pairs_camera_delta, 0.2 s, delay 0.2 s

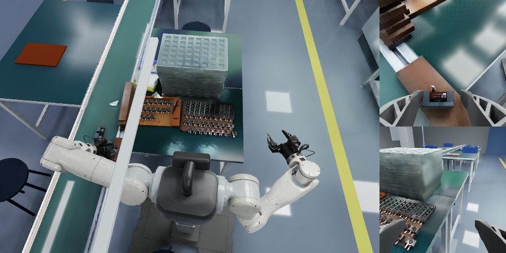R 435 41 1114, -27 -68 68, 96 -23 15, 82. L -451 125 1313, 48 -1 87, 67 65 -36, 45. Camera 1243, 2 -49 -87

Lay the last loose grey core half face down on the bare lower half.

L: position x=-6 y=+1 z=+0 rotation rx=+4.0 ry=+2.7 rz=-1.7 grip=+1
